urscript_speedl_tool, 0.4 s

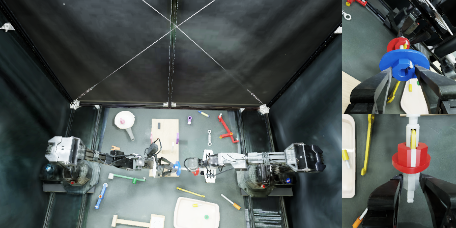R 183 1126 229, -26 97 0, 2 0 100, 22. L 43 1093 233, 97 23 0, 17 -70 -69, 34. Camera 1249, 2 90 43, 100 -2 0

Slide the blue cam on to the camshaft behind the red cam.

speedl(in_tool([0.000, 0.000, 0.000, 0.00, 0.00, 0.00]), a=5) # right
rq_move(255) # right
speedl(in_tool([0.000, 0.003, 0.008, 0.00, 0.00, 0.00]), a=5) # left
rq_move(255) # left
